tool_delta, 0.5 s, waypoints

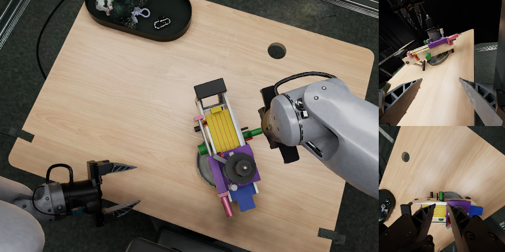R 157 758 220, -5 98 17, 30 18 -94, 25. L -126 874 125, 88 39 28, 8 46 -88, 77. Camera 937, 0 96 29, 100 0 0

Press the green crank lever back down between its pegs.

R501502530500500500499 L500500500500500500501
